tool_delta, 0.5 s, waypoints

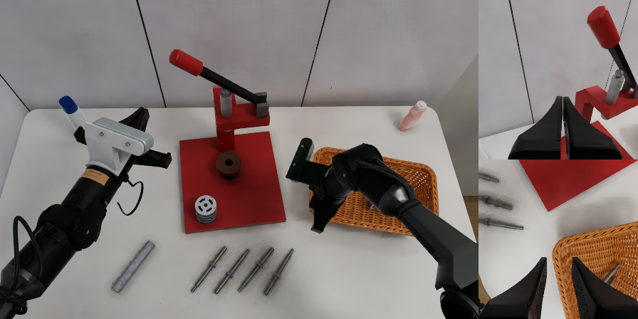R 173 766 304, -8 99 10, 38 -6 92, 27. L -166 552 378, 31 13 94, 95 0 -31, 0. Camera 927, 0 88 47, 100 0 0

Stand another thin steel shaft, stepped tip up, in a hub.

R581405512502495426501 L500500500500500500500
